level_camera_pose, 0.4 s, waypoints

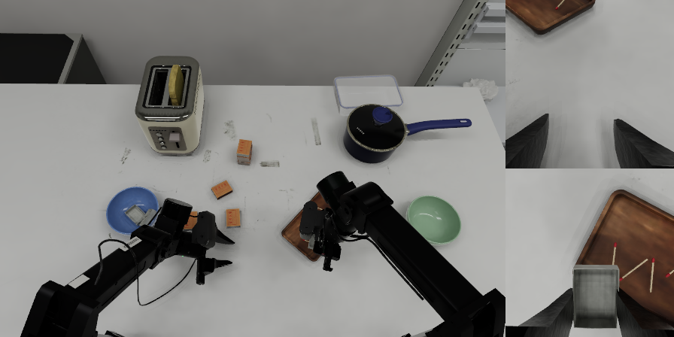R 169 824 270, -19 98 2, 27 3 96, 33. L -57 863 257, 80 60 1, 3 -2 -100, 50. Camera 902, 0 87 50, 100 -1 0
R542706318481598502527503596033 L486716314580560501503498400050

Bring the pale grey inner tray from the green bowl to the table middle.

R514711313484599500509501600031 L486716311581558497498498400051
